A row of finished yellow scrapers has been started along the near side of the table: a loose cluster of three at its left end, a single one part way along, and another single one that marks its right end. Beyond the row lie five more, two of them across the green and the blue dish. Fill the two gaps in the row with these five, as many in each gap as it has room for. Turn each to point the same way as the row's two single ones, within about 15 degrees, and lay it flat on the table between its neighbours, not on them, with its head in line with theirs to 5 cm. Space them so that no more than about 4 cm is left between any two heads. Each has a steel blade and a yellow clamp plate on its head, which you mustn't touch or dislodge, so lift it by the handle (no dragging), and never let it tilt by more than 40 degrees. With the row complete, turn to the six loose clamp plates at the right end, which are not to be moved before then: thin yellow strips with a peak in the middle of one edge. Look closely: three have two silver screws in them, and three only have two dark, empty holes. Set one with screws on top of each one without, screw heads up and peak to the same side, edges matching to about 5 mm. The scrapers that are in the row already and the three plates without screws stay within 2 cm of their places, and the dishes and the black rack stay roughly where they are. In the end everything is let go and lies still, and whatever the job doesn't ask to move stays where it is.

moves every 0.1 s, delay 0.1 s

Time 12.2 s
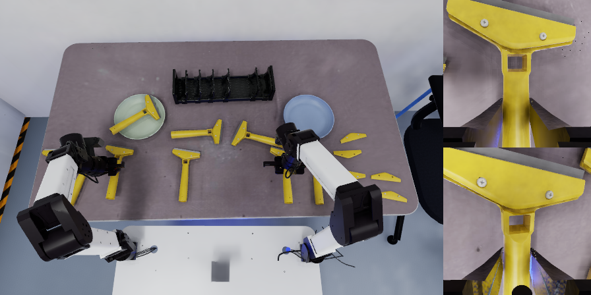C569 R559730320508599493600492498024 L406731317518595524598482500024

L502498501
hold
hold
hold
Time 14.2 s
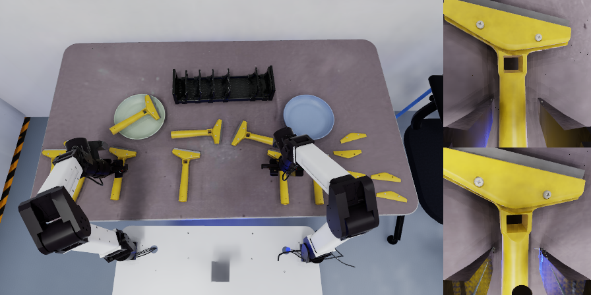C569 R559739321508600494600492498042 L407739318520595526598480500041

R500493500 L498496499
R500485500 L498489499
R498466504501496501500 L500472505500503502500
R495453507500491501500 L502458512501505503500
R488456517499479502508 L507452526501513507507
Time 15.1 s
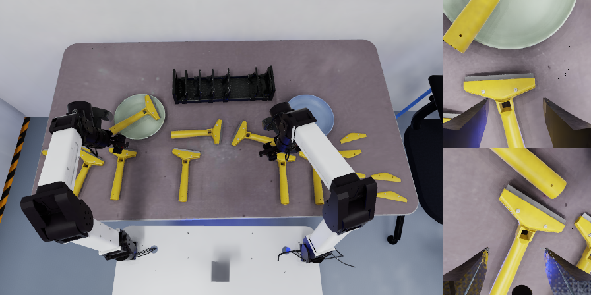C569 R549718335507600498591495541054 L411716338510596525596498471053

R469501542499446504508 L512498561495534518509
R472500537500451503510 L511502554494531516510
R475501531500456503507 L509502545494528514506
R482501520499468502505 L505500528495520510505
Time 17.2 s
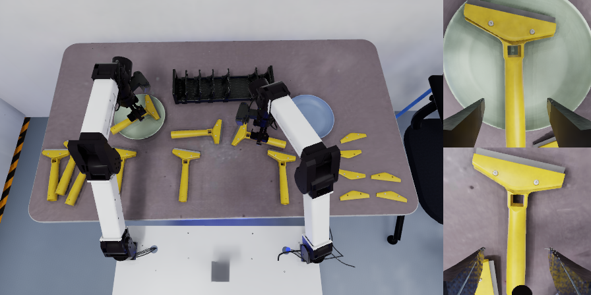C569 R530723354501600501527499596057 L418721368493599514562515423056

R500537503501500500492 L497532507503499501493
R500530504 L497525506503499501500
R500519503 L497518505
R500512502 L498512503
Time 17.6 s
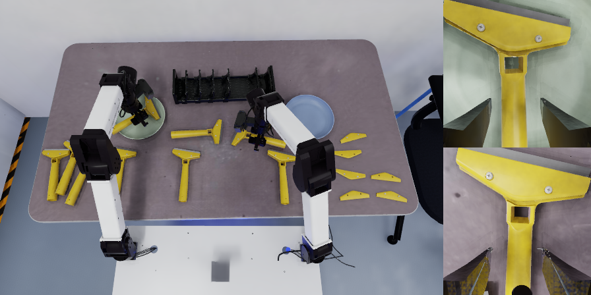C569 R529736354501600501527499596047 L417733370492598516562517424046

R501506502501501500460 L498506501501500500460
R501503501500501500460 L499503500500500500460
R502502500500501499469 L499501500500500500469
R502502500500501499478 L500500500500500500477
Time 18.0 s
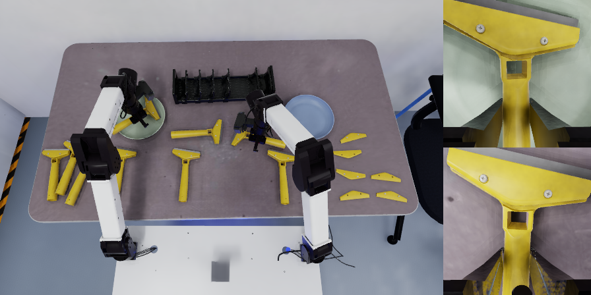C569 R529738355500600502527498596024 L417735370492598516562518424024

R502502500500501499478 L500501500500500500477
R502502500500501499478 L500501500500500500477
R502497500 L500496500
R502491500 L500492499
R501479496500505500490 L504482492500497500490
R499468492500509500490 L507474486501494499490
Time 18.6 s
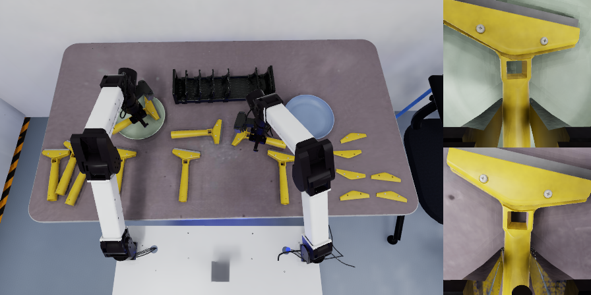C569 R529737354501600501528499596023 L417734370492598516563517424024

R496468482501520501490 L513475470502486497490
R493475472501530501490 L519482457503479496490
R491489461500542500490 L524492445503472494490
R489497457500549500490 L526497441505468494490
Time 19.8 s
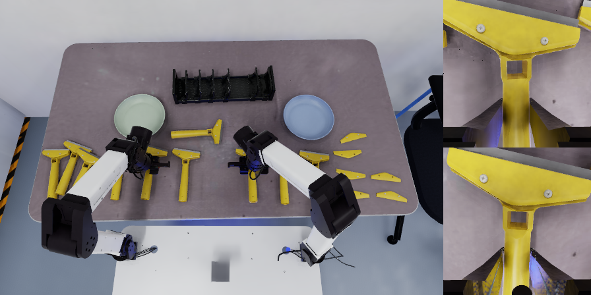C569 R528730321502600497600498501023 L436732317495599514600506497024

R500497503 L500497502502498500490
R501497503 L499497501
R501497502 L499498501
R500497502 L499498501
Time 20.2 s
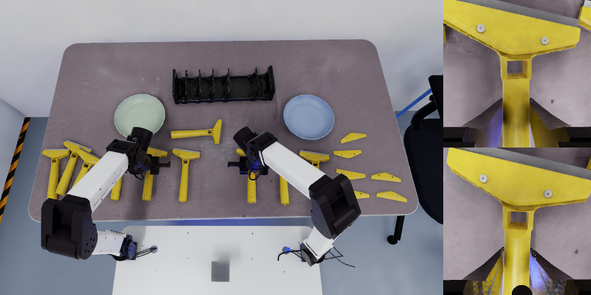C569 R529731320502600498600498498023 L436732317495599515600505499024

R500497503
R501498502
R500498502
hold
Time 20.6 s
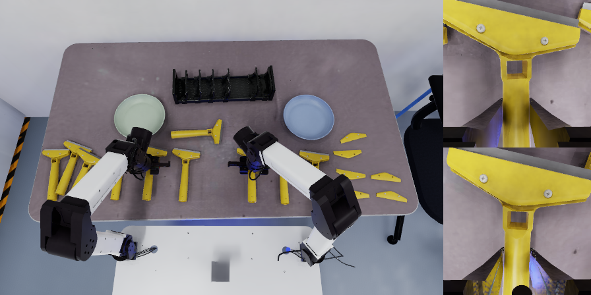C569 R529730321502600499600498498023 L436731317495599516600505499024

hold
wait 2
R500505500 L500504499
R500509500 L500509499
R500516499 L500515499
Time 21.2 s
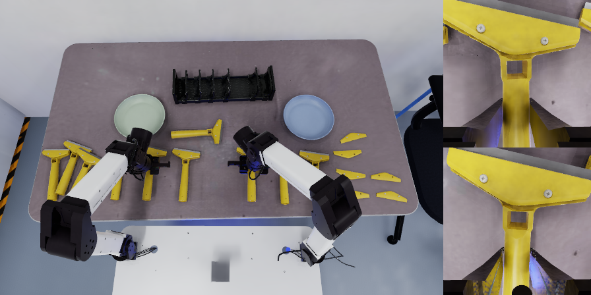C569 R528730321501600500600499498023 L436732317495599516600506499024

R501520499 L500518501
R501519499 L501516502
R501516499 L501513502
R501511499 L500509502
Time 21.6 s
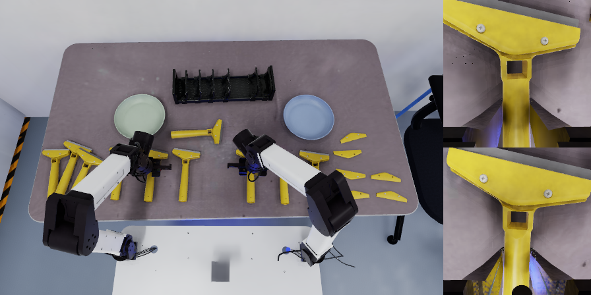C569 R528736321502600500600498498023 L436738317495599516600506499024

R501508499 L500507501
R501505499499500499520 L500504501500500500519
R502504499499500499520 L500502500500500500519
R502503498499500500516 L500502500500500500515
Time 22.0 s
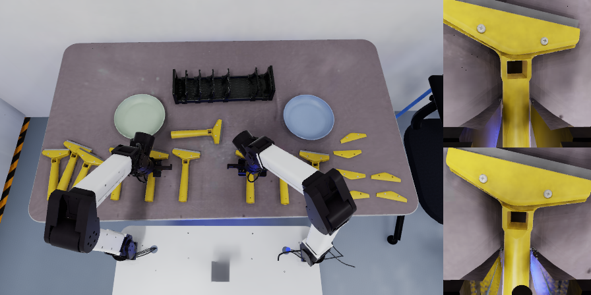C569 R528738321502600500600498498033 L436740317495598517600505499033

R501502499 L500502499
R501502498
R501502498
R501502498
R501492498 L500496499
R501482499 L500492499
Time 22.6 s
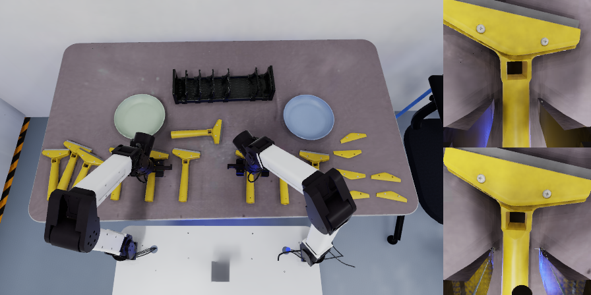C569 R529738321502600499600498497042 L436740317495598516600505499041

R506465500500497500500 L501480501500501501500
R511454501500494500500 L502470503500502501500
R528466499500488499500 L507462507500508501500
R542483497499482498500 L512459509499513501500
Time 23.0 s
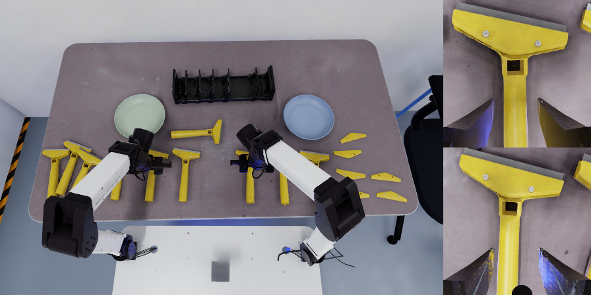C569 R531726322501600500600499502042 L437732318494598517600506498041

R557495497499474498500 L519465516498521501507
R565498499500469498500 L524474520497527502507
R568499500501466499505 L530487524497534502509
R568499500500465499505 L534493528497538502506
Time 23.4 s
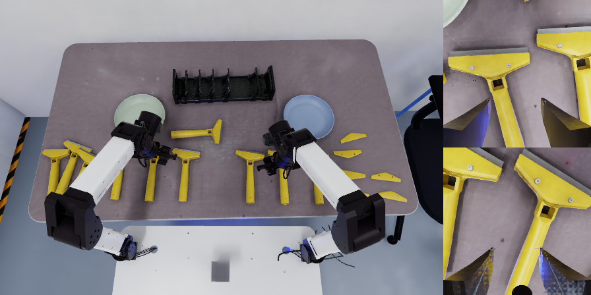C569 R552723321503600500595498531043 L444721326497598517595508471049

R567499501500464499505 L536498530497540501508
R567499500500464500500 L536499530497540501505
R567500499500463500500 L536499530498540500507
R566500499500463500500 L537500530498541500505
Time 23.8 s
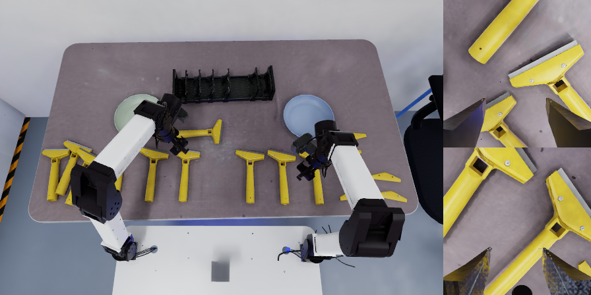C569 R577723321504600501576497565048 L458720339501599515571510430058

R565502502500463500500 L536500528497539500508
R566503503501463501500 L534501525497538500505
R558508503501467501505 L528501519497532499505
R549511503501471501505 L523501514497527499500
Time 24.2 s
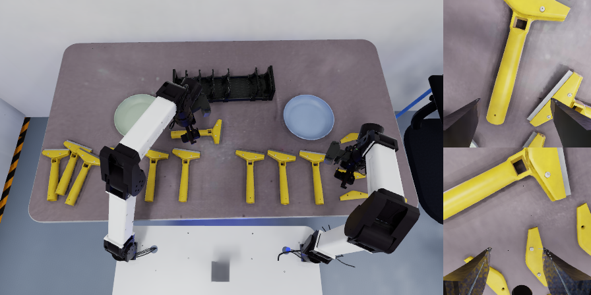C569 R602725319504600501544497590049 L471720352507599513531510406067

R531509503501478501500 L516501508497519499500
R519505503501485501500 L511501503497513499500
R507501503501492502500 L507501498497507499500
R501500502501496502500 L504501496497503499500
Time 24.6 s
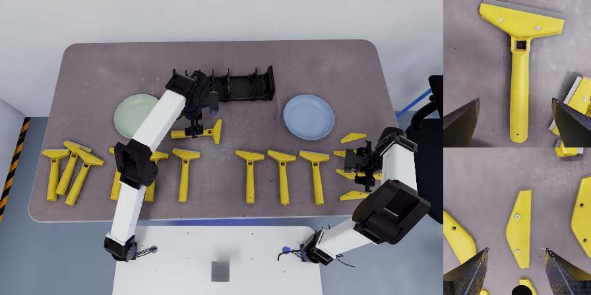C569 R614728318504600502521497598053 L476720356509599510511509401069

R497499502 L504501496498502498500
R497499502 L504502497
R497499502 L504502497
R496499502 L504500498
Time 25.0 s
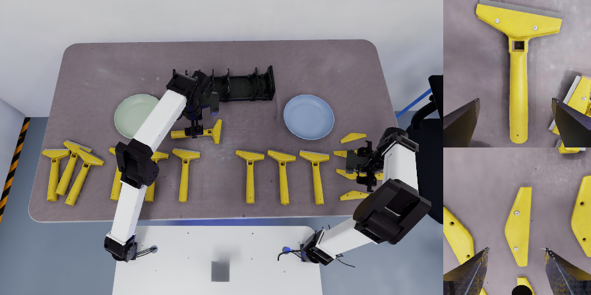C569 R614728318503600502519497598053 L476720356509599509509508401069

R497500501 L503500498
R498500500
hold
hold
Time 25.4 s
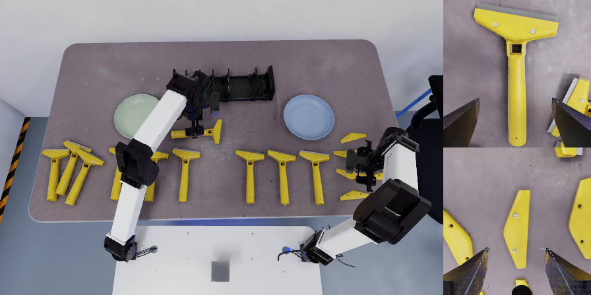C569 R614728318502600503519497598053 L477720356510599508508507401069

hold
hold
L501510500500499500490
L502520501500499500490
L503532502500499500482
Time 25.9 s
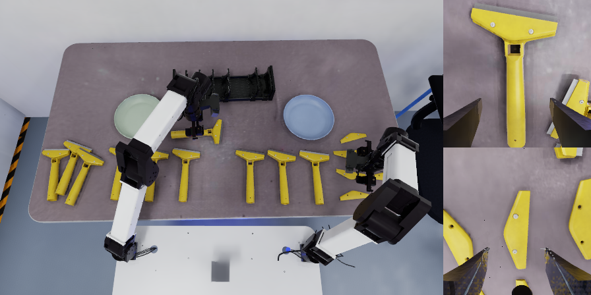C569 R613728318502600503519497598053 L477723355510599507508506401062

L504538503501498500486
L504536504502498499493
L504530504
L502521504
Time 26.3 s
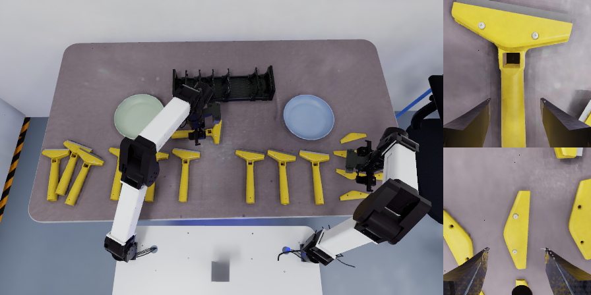C569 R613728318502600503519497598053 L478735355510599507509506401047

L501515503
L501508502500499500460
L500505501500499501460
L500503500500499501469
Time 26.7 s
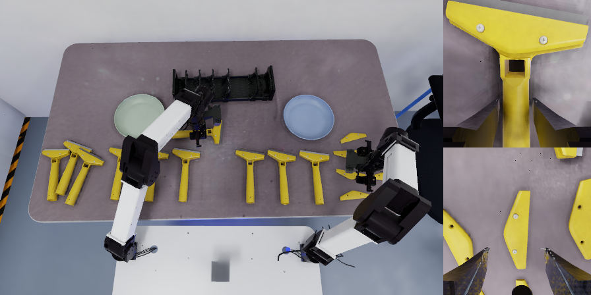C569 R613728318502600503519497598053 L478740356511599508509507401028

L500502500500500500477
L499502500500500500477
L499502501500500500477
L499496501
L498490500
L500477495500494501490
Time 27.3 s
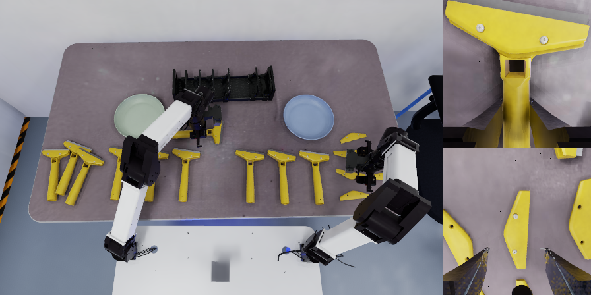C569 R613728318502600503519497598053 L478739356511599508509507401024

L502466490500488500490
L510468477500475500490
L515478467500464500490
L520492457499452501490
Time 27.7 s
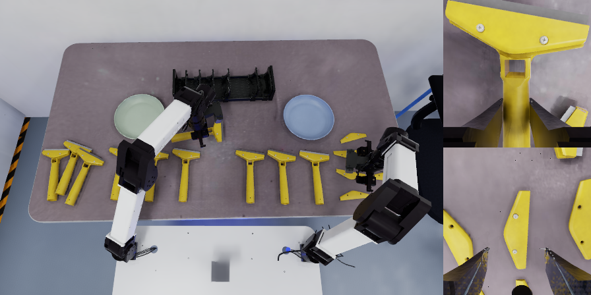C569 R613728318502600503519497598053 L480730349508599509529506405024

L522498455500445500490
L523500455502442500490
L523500456503441500490
L521501461503446500490
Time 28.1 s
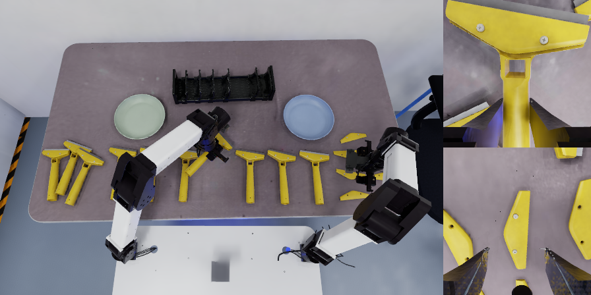C569 R613728318502600503519497598053 L489730330500600510581506441024

L518502466503450499490
L511501479503463499490
L507500488504474500490
L502498498504486500490
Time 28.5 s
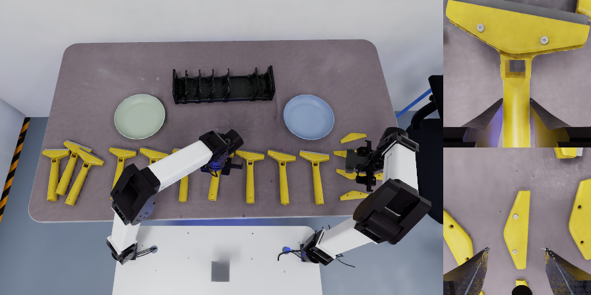C569 R613728318502600503519497598053 L495732316495600509599506490024

L499497503503494501490
L498496505503498501490
L497496505503499501490
L497496505503499501490
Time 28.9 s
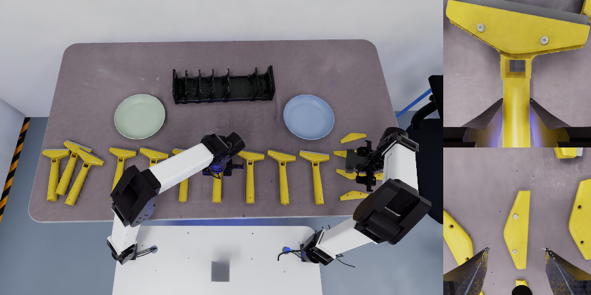C569 R613728318502600503519497598053 L496733315494599509600506498024

L497496505503499501490
L498497503
L499498502
hold
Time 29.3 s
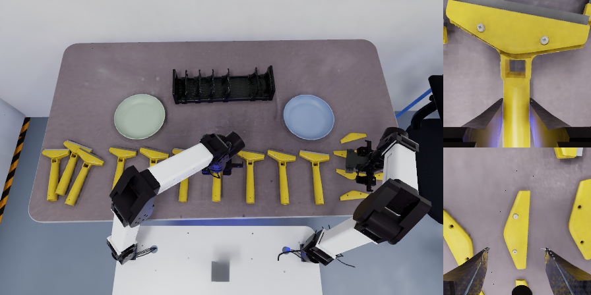C569 R613728318502600503519497598053 L495732316494599511600507499024

hold
hold
L500504500
L500509500
L500515499
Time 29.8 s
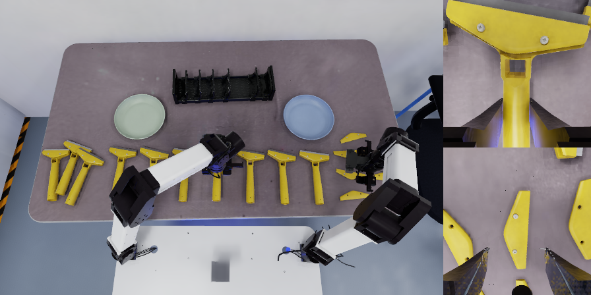C569 R613728318502600503519497598053 L495732316494599512600506499024

L500520499
L500520500
L500517500
L500511500
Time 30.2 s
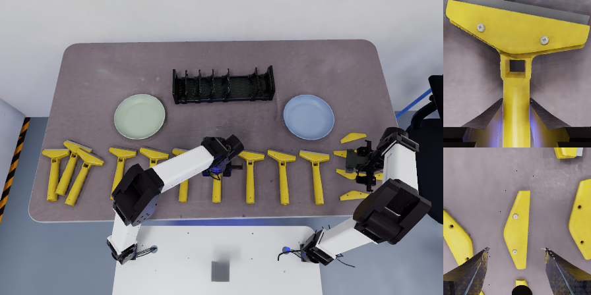C569 R613728318502600503519497598053 L496738316494599512600506499024

L499509500
L499506499499500501519
L499505499499500501519
L499504499499500501515
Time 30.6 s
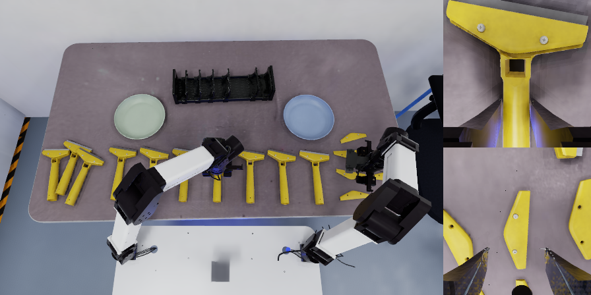C569 R613728318502600503519497598053 L496739316494599512600506499033

L499504499
L499504499
L499503499
L499502499
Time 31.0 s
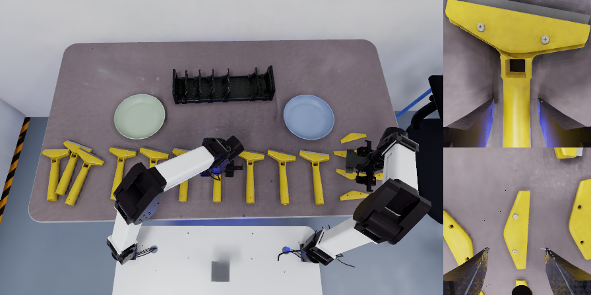C569 R613728318502600503519497598053 L496740316494599512600506499041

L499492499
L499482499
L500461500
L500445500
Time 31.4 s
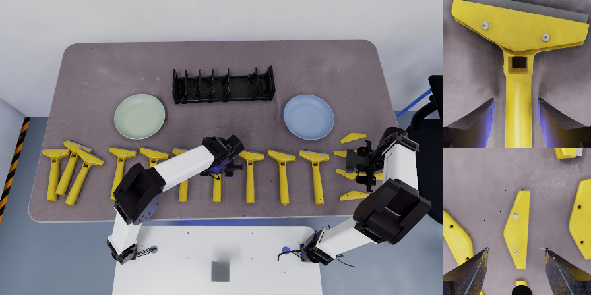C569 R613728318502600503519497598053 L495736316493599511600507499041

L499451499
L497467496
L497486496
L499493497
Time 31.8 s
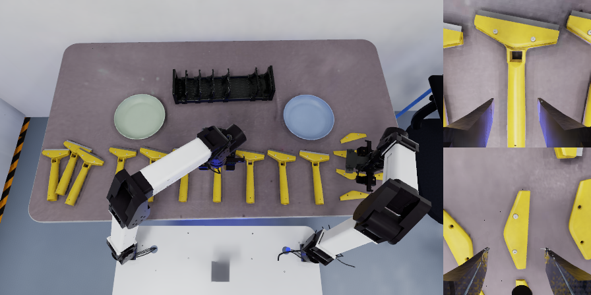C569 R613728318502600503519497598053 L495721317493599512600507499041

L500497498
L501497499
L501497499
L501497499
L501498499
hold
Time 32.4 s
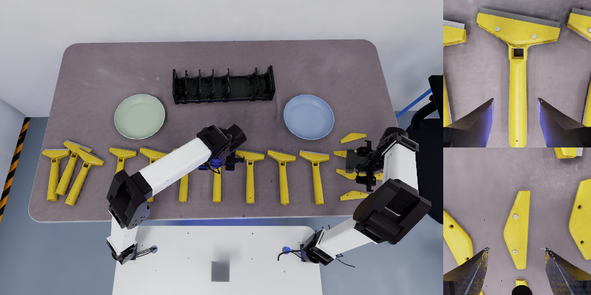C569 R613728318502600503519497598053 L495720316493599511600507499041

hold
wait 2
R500506500
R501511500
R501521500500500500494
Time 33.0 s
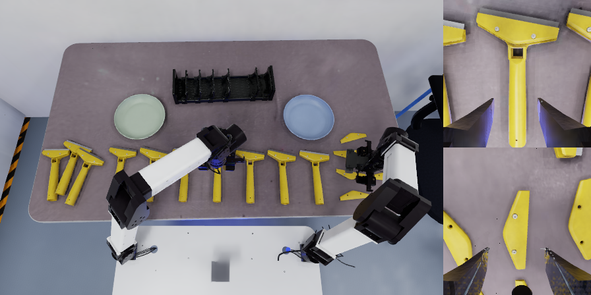C569 R614729318502600503519497598053 L495720316493599511600507499041

R501527499500500500494
R501523500500500500492
R501517501501500500495
R501512500
